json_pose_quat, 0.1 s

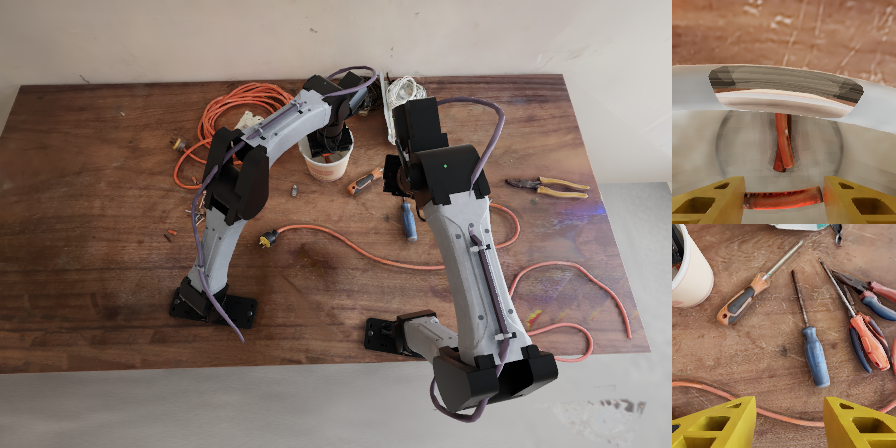R 277 -156 254, 45 -1 -89, 0 -100 1, 33. L 434 29 68, 17 9 -98, 40 -92 -2, 38. Camera -46 -70 826, 35 5 -94, 16 -99 0
{"right": {"position": [0.277, -0.156, 0.254], "rotation": [0.004, 0.972, 0.004, 0.233], "gripper": 0.033}, "left": {"position": [0.434, 0.029, 0.068], "rotation": [0.027, -0.974, -0.204, -0.093], "gripper": 0.038}}

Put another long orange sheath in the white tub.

{"right": {"rotation": [0.004, 0.972, 0.003, 0.233], "gripper": 0.034}, "left": {"position": [0.434, 0.029, 0.069], "rotation": [0.023, -0.974, -0.205, -0.097], "gripper": 0.051}}
